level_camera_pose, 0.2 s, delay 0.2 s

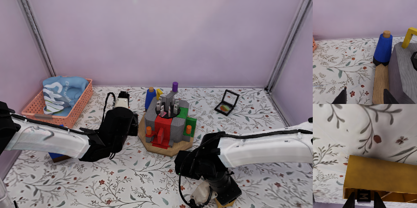R 211 630 311, 38 92 15, -39 1 92, 25. L -107 523 550, 10 29 95, 99 1 -11, 49. Camera 679, 0 65 76, 100 0 0
R553657328538592515461501592025 L473631387510529595599501489049

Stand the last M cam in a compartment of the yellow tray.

R554646327539591515461502592030 L488605387527535590595503470050
